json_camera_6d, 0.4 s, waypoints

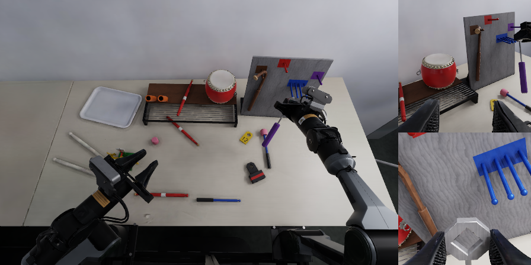R 318 -98 723, 2 -51 86, 94 30 16, 33. L -135 71 555, 64 -63 44, 76 57 -30, 38. Camera 850, -2 -45 -89
{"right": {"position": [0.318, -0.098, 0.723], "rotation": [0.337, -0.805, -0.489, 0.941, 0.296, 0.160], "gripper": 0.033}, "left": {"position": [-0.135, 0.071, 0.555], "rotation": [0.061, -0.535, -0.843, 0.764, 0.568, -0.305], "gripper": 0.038}}

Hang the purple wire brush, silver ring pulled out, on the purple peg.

{"right": {"position": [0.412, -0.138, 0.727], "rotation": [0.079, -0.671, -0.737, 0.990, 0.141, -0.022], "gripper": 0.000}, "left": {"position": [-0.135, 0.072, 0.555], "rotation": [0.066, -0.527, -0.848, 0.764, 0.573, -0.296], "gripper": 0.039}}
